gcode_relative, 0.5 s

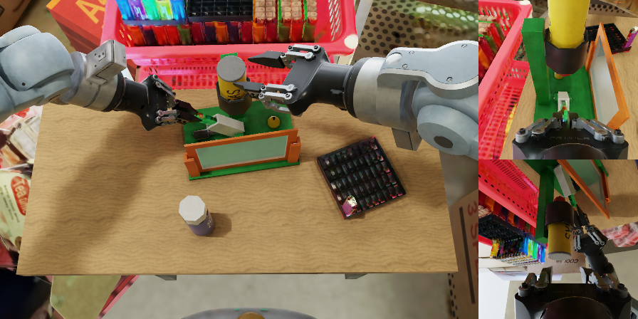R 470 -17 800, 43 75 -50, -87 50 0, 43. L 489 77 619, 9 -64 -76, -99 -13 -1, 9. Camera 136 -29 1364, 34 4 -94, -1 -100 -4

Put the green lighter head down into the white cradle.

T1 G91 G1 X0.0 Y0.0 Z0.0 A0.0 B0.0 C0.0 S43.9
T2 G91 G1 X0.9 Y-8.5 Z-9.1 A0.0 B0.0 C0.0 S0.0
